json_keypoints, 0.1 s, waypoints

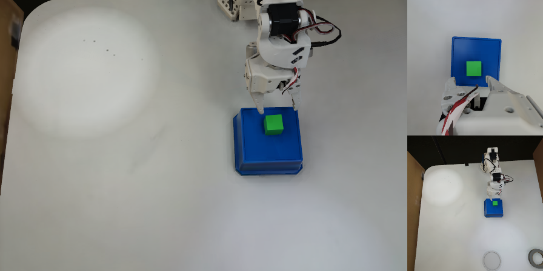R 260 4 102, 30 -1 -95, -2 -100 1, 42. Camera 474 -108 610, -33 0 -94, 8 100 -3
{"arm": {"points": [224.7, 6.1, 216.1, 260.9, 35.2, 101.2, 259.7, -26.6, 101.8]}}

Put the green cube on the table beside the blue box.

{"arm": {"points": [226.7, 4.0, 219.4, 262.6, 33.4, 104.4, 261.5, -28.9, 105.0]}}
